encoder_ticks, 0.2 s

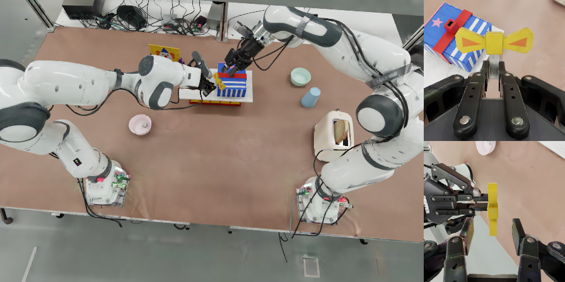R joints 16 3 21 -107 47 109 -9, 375 -31 398, -37 60 -71, 36 -61 -71, 45. L joints -47 -12 -14 -144 -27 177 25, 337 30 340, 36 -59 -72, -86 -51 -1, 11. Camera -292 -4 1190, 40 2 -92, 8 -100 2
2228,2087,2284,833,2580,3291,1941,45,1518,1907,1888,406,1744,4061,2337,11

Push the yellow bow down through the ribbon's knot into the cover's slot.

2229,2077,2282,824,2582,3293,1942,45,1512,1929,1891,431,1738,4063,2339,0
